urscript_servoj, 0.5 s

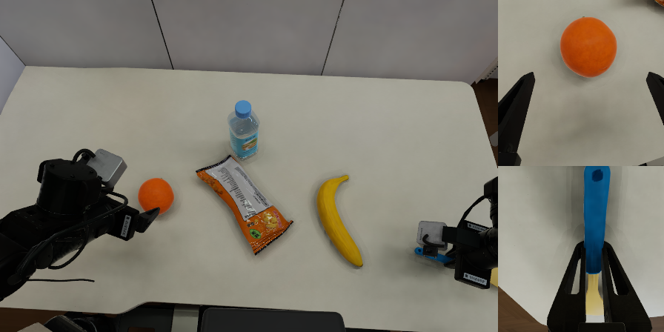R joints -16 92 -47 47 0 -87, 177 -376 23, 0 1 -100, 96 -29 0, 14. L joints -25 75 -47 26 3 -4, 234 229 123, 58 -21 -79, -35 -94 -1, 96. Camera 56 10 665, 43 2 -90, 5 -100 0
servoj([-0.2819, 1.6056, -0.8285, 0.8177, 0.0008, -1.5230]) # right
rq_move(218) # right
servoj([-0.4413, 1.3116, -0.8211, 0.4509, 0.0445, -0.0635]) # left
rq_move(3) # left

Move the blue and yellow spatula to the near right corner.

servoj([-0.2832, 1.6148, -0.7726, 0.7548, 0.0011, -1.5279]) # right
rq_move(255) # right
rq_move(0) # left
